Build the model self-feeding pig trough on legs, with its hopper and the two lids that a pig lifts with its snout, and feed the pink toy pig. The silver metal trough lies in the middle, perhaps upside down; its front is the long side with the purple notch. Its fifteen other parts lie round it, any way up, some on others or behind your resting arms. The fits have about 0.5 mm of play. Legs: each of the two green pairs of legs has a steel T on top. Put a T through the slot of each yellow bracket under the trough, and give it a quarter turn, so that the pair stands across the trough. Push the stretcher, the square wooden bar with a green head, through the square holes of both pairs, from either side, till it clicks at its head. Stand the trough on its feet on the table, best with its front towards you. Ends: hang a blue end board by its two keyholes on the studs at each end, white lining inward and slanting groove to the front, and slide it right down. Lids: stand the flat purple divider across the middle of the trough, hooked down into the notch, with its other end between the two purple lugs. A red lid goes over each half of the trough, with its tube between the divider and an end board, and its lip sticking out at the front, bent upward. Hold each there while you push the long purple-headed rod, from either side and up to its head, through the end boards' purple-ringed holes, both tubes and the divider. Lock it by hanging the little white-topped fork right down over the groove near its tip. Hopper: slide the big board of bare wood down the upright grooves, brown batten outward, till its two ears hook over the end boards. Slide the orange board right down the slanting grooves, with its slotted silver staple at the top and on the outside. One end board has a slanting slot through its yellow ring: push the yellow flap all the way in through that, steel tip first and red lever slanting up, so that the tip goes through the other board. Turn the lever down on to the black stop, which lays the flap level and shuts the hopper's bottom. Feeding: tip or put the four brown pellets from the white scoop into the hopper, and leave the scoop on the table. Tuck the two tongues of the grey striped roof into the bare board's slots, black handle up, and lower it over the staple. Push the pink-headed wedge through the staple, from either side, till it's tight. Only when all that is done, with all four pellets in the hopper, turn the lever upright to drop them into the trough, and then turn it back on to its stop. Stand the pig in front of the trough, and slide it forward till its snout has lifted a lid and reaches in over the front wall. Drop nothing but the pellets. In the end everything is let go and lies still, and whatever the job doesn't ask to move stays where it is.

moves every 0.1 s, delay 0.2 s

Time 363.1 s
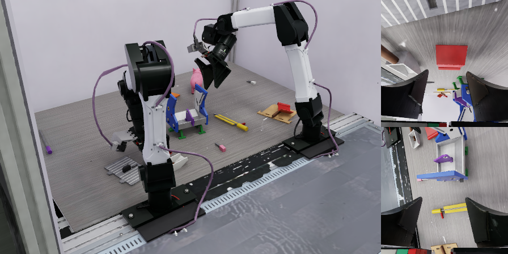C530 R518650580446562443464544582083 L478682524516598510445500583075

L497511505500500502500
L497509505
L497506505
L496505506
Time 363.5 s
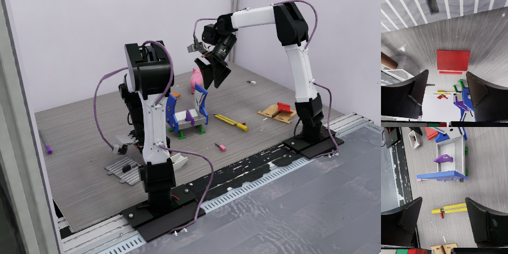C530 R518650580446562443464544582083 L478685523517598509445502583075

L496504506
L496504505
L496504505
L496503504
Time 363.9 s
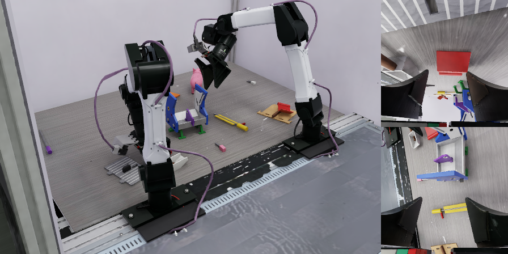C530 R518650580446562443464544582083 L478685524516598509445501583075

L497502503
L498500502
hold
hold
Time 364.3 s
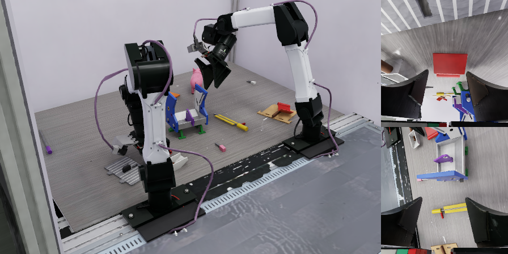C530 R518650580446562443464544582083 L477686525515598510445500583075

hold
L500499500500500500460
L500499500500500500460
L500499500500500500460
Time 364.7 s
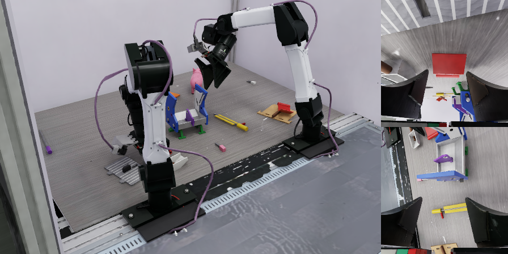C530 R518650580446562443464544582083 L477686525514598510445500583065

L500499500500500500460
L500499500500500500460
L500499500500500500460
hold
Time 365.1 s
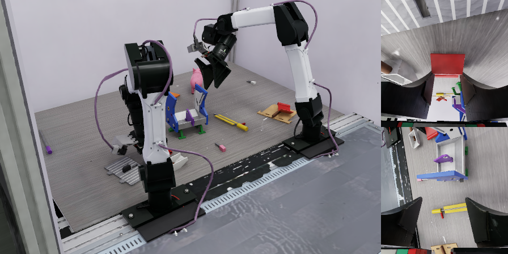C530 R518650580446562443464544582083 L477686525514598510445500583049

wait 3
R508474497493513491484 L502481499500500498490
R517449494485525483484 L505462499
R511442478479533479471 L504451502502501498490
R501442464477536479482 L501447506505502499490
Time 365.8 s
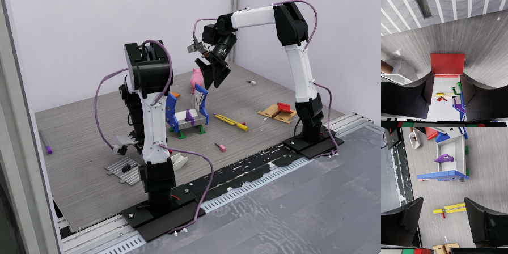C530 R520648578447563443473551582068 L477684524515599508445501583049

R496451454473537479472 L509447512516517504490
R491461450470536479483 L517447517526531508490
R488469455470534480483 L525443517532542512490
R487471462471532482493 L528439518536546514490
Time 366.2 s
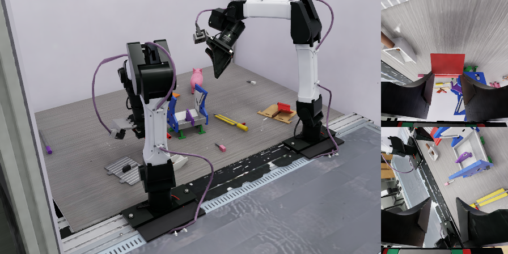C530 R523632566442562447511570571035 L478670527512598518453489587049

R488472469475527486495 L528441518536547516490
R488472474478523489500 L528444517536548518490
R488479485486516495500 L528447516536548520490
R489486494492510498500 L528448516536548521490
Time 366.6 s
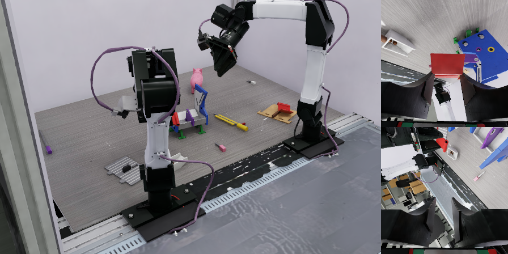C530 R522625553439560447540580544029 L486655529513590541495459591049

R490492500497506501500 L528449516537547522490
R491496502499503502500 L528449517538547523490
R492497502500501503500 L528453518538547524490
R493497502501500504500 L529455520538547525490
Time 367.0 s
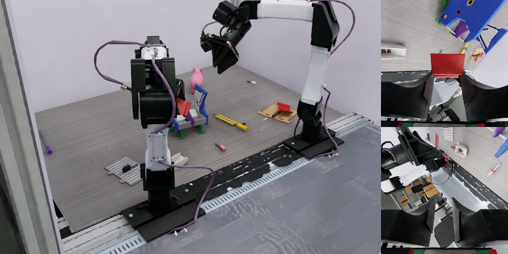C530 R521622551438558448548581534029 L494645530520580557541441570049

R494498502502500504500 L529465523536546526490
R496499501501500503500 L530473525535545526490
R498499500 L528479526532541524490
L526482527529537522490
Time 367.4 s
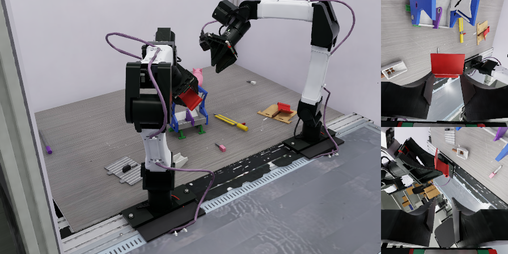C530 R519621552436557449546582534029 L502640532530570564576442528049

L523486524524530517490
L521486522521525513490
L515482520518518507490
L510480518516512504490
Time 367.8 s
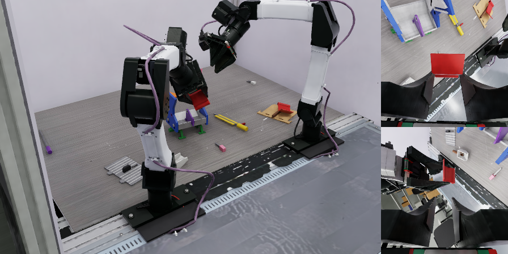C530 R519622552435557449545582534029 L508641535538568563589455495049

L507479517514507501490
L507478516513505499490
L507478515512504498490
L506479515511504498490
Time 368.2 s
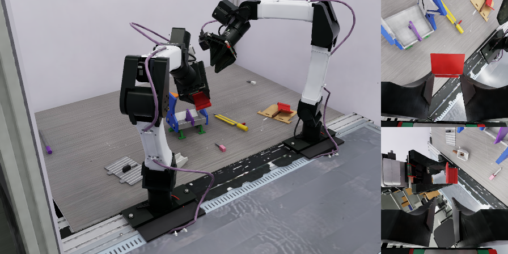C530 R519621552435557449545582535029 L509642536539567563590459487049

L506480513510504498490
L505483511508503498490
L503490507505501499490
L501497503
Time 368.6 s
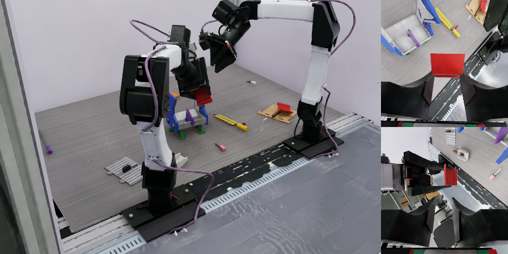C530 R519621552435557449545582535029 L511637539542562567589460481049

hold
hold
L499502499
L499502499
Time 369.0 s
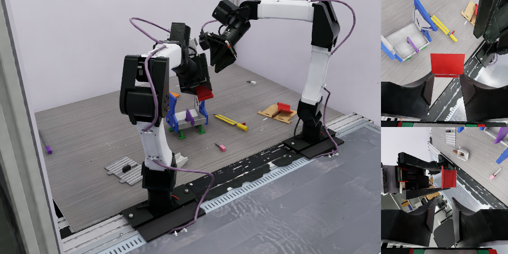C530 R519621552435557449545582535029 L511636541543560568589460479049

L499502499
L499502499
L499502499
L499502499
L499502499
L499502499
L499502499
L499502499
L499502499
L499502499
L499502499
R490503499502502501500 L500502499
R482506497503504502500
R482506498504505503500
